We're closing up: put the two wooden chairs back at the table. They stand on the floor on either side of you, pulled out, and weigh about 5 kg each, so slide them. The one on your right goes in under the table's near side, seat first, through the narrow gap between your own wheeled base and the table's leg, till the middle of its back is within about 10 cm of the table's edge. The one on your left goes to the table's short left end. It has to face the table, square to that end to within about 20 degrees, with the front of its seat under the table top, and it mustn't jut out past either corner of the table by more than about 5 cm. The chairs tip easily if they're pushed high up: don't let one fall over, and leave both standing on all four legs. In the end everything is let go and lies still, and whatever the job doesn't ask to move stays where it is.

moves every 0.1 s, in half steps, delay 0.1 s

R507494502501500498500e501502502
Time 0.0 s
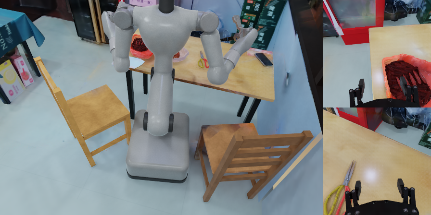C547 R622723627476559577596501529071e590708516 L438726669528561574594498466071e439717551

R524476512509504494500e499504513
R552448524521508484500e498510525
R577420532529512476500e498514538
R597394532536516472500e499516552
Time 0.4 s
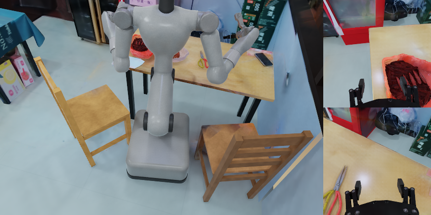C547 R629716630484553583596490525071e590709520 L438726669528561574594498466071e439717551

R612366526543520468500e499516566
R627346510548526463500e496516578
R634330490553532459500e494512586
R635322462555536459500e494508595
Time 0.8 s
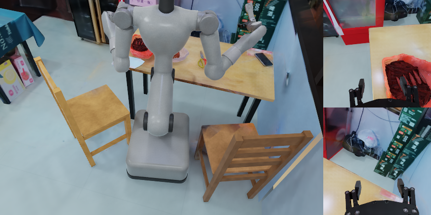C547 R653688633509526596592460502071e589712533 L438726669528561574594498466071e439717551

R631324432556540461500e494500603
R623332403558544462500e493492607
R610352376557548464500e492484612
R597380357553552467500e493474614
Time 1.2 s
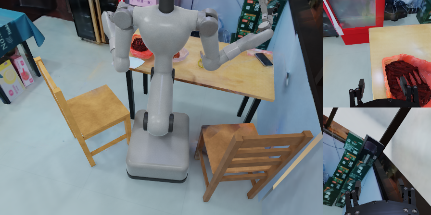C547 R680653617539480590569442458071e588712553 L438726669528561574594498466071e439717551

R579410345551554472500e492464612
R562444343548552477500e492454610
R543476350545550482500e493444605
R528506364543548489500e489436600
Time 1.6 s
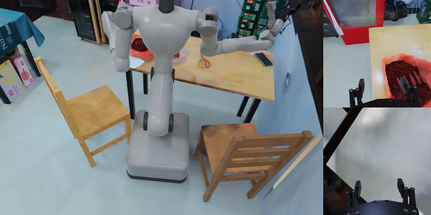C547 R695637585560444557532451419071e587704574 L438726669528561574594498466071e439717551

R513528385538546494500e489432592
R501544409534542497500e488428582
R490554432531536498500e490426573
R484558455525530502500e492426562
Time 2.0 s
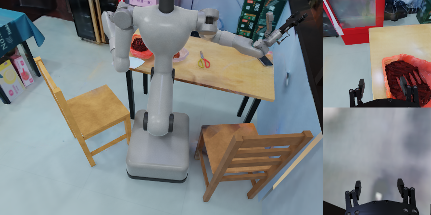C547 R697643562569430521500472404071e585691592 L438726669528561574594498466071e439717551

R481556474522526505500e491430552
R479550489520522505500e489434544
R477544500518516504500e491442536
R481534505513512503500e494454524
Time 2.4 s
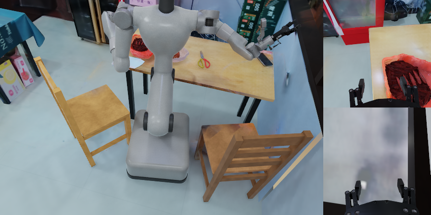C547 R692653557572430498482484403071e583678602 L438726669528561574594498466071e439717551

R486524508509508504500e494466518
R491514506505504503500e497478511
R497506503e499490504
hold
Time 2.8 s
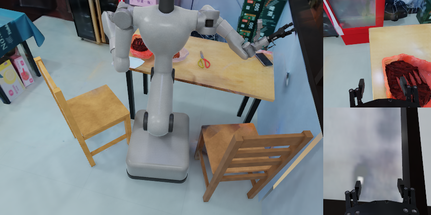C547 R690657558573432491478489403071e582672605 L438726669528561574594498466071e439717551

hold
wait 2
R502498491502502499500e504498499
R507494463510508497500e514496496
R513490424517516495500e529494492
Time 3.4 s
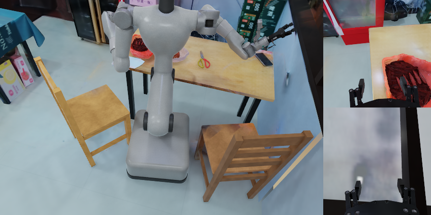C547 R690657556572432489476491403071e583671605 L438726669528561574594498466071e439717551

R515486384526522495500e544492488
R512484348535528493500e557488481
R504486319543534489500e570484473
R494496295548540487500e580480465
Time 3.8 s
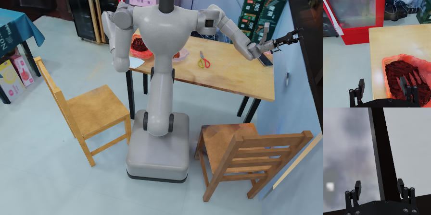C547 R692656531565435462460513409071e592670602 L438726669528561574594498466071e439717551

R478508276552544486500e585476455
R459524267556548485500e589474446
R440540264561550482500e590470433
R422558268565550479500e589466423
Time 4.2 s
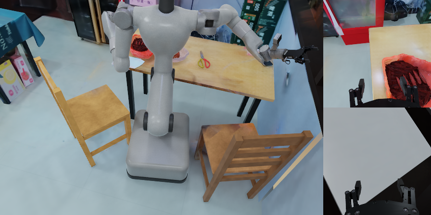C547 R686660484540454421437549440071e609665592 L438726669528561574594498466071e439717551

R406574283565550479500e586464411
R394586302567550478500e577462401
R388596325569548478500e569460393
R384600351568546476500e559460385
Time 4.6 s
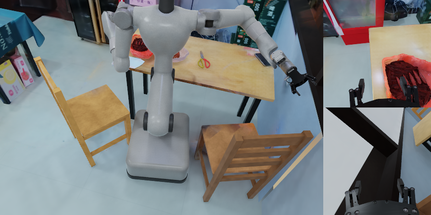C547 R667678442503497400435575496071e625658574 L438726669528561574594498466071e439717551

R383602376566544476500e547460380
R387598401564538477500e536462377
R391590425562536475500e522464378
R396580445560534476500e512466379
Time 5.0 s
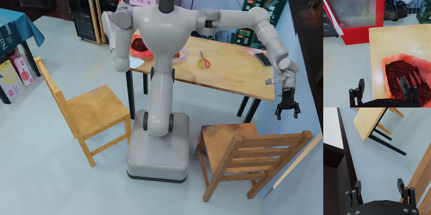C547 R644701420479547414454572551071e634650550 L438726669528561574594498466071e439717551

R407568460556528477500e501470384
R412556473550524479500e492474392
R418552488546520480500e484478401
R428534492541518481500e480478410
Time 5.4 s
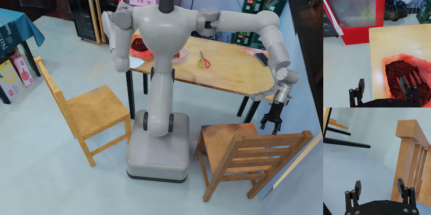C547 R626716414475580446477549584071e634644528 L438726669528561574594498466071e439717551

R438512492533516483500e477482421
R445510496527512487500e476486434
R455512502522508490500e480490449
R469506500516506492500e484494463
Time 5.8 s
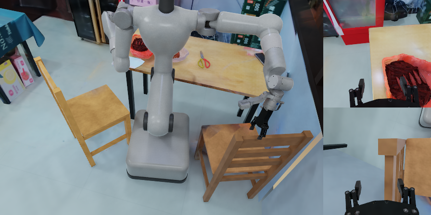C547 R614720414480593469489529595071e630641514 L438726669528561574594498466071e439717551

R484502500509502494500e490496478
R493500498e496498493
hold
hold
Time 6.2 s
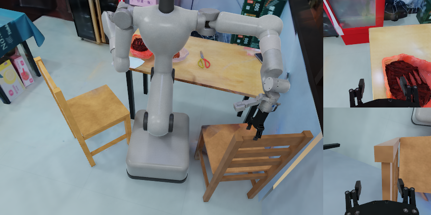C547 R611721415483595475492524597071e629640509 L438726669528561574594498466071e439717551

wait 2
R490516503
R486534508
R488546509
R494550508
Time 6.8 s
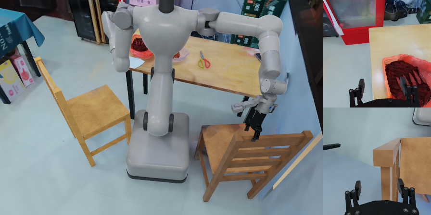C547 R609725415483595474492525596071e628641509 L438726669528561574594498466071e439717551

R497532505
R499528504
R500530500
R501534504
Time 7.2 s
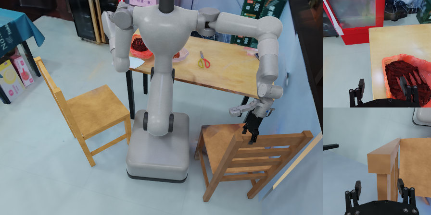C547 R609731415483595474492525597071e628642508 L438726669528561574594498466071e439717551

R501520504
R499516502501502502474
R500516500501502502474
R502518501500500500483
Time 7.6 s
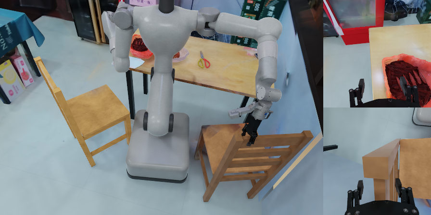C547 R609736415483595474492525597056e627643507 L438726669528561574594498466071e439717551

R500514500
R499512502
R499512502
R501512502
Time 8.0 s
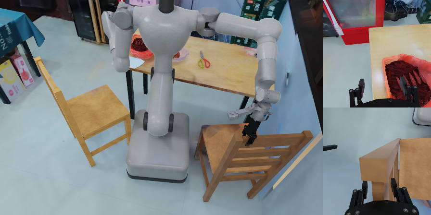C547 R609738415483595474492525597046e627644506 L438726669528561574594498466071e439717551

R500512500
R500506500
hold
hold
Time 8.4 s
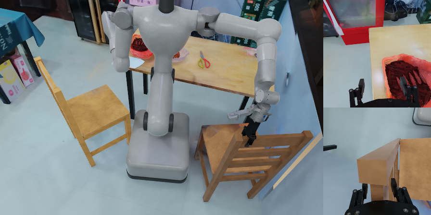C547 R609740415483595474492525597046e627644506 L438726669528561574594498466071e439717551

hold
R503502495
R506502490
R507502486500498500500
R506502482500496500500
R505502478496492499500
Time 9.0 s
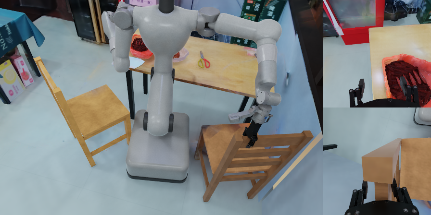C547 R610740414483595474491524597046e626644504 L438726669528561574594498466071e439717551

R506498469491490498500
R507496463489490499500
R509496464489490499500
R510494468491490498500
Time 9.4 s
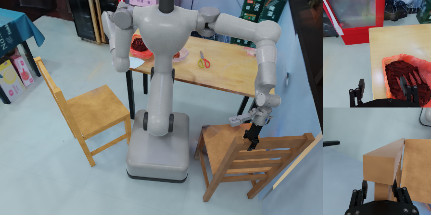C547 R611741409485594470485528595047e625645502 L438726669528561574594498466071e439717551

R509494473491490498500
R507494488493496498500
R502494501
R502494506498502499500e510508516
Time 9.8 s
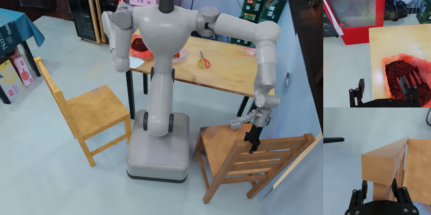C547 R611741407487593467482531593047e625646502 L438726669528561574594498466071e439717551

R502492501e508510514
R502494501
R501496504498502501500
R500498506
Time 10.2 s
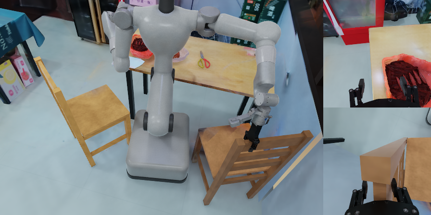C547 R611740408487593466484532593047e626647504 L438726669528561574594498466071e439717551

R500498508
R502498506
hold
hold
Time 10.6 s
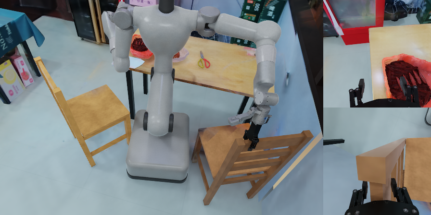C547 R611740409486593466485532594046e627647505 L438726669528561574594498466071e439717551

hold
hold
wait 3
R529498507502502501500
R559498511504502501500
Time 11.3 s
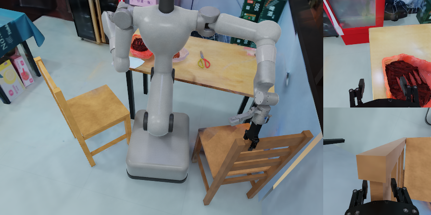C547 R611740410486593466485532594046e627646506 L438726669528561574594498466071e439717551

R561498511
R556500510506498500500
R565502512507500502500
R554502509
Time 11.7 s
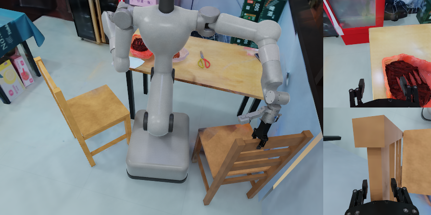C547 R624739412485594469485528595046e627647506 L438726669528561574594498466071e439717551

R553504513506500500500
R560504515508500500500
R555504512506498498500
R538504513504500501500
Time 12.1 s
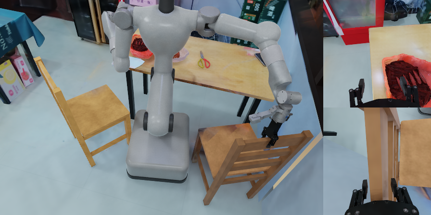C547 R636739414485595473485525596046e626647505 L438726669528561574594498466071e439717551

R523502510
R517502508504500501500
R512502507
R512504507504500499500
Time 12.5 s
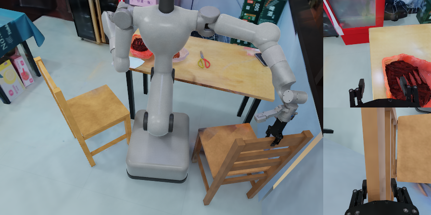C547 R641739416484596475484522596046e626648504 L438726669528561574594498466071e439717551

R505504511
R495502514502502501500
R491500521502504501500
R487502528504504501500
